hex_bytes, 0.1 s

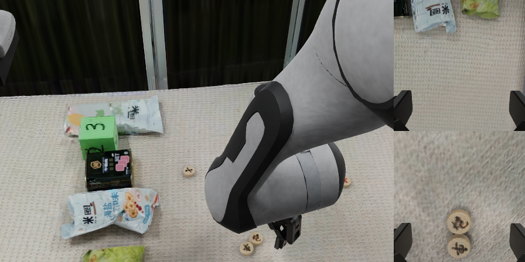R 112 759 492, 0 100 0, 73 -1 -68, 85. L -294 488 461, 1 100 2, 6 2 -100, 85. Camera 800, 0 72 70, 100 0 0

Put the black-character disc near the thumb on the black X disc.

7FD800833800800800001800800800800800800003
